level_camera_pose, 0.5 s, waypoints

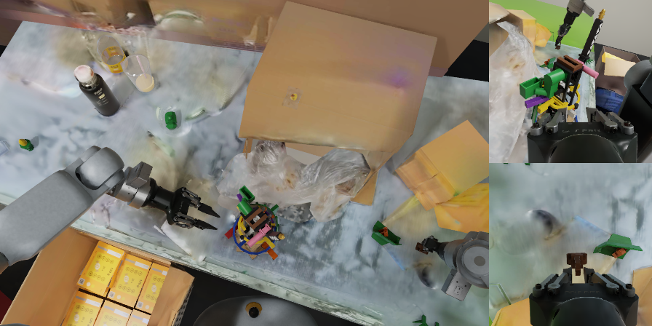R 498 1059 150, 8 96 27, -90 -5 44, 19. L -73 934 189, 82 51 -26, -16 -23 -96, 32. Camera 1158, 0 94 34, 100 0 0
R625765287508596527410495544019 L482734297582551474484477404032

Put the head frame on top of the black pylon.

R579745298490594531401491494000 L482734297582551474484477404031
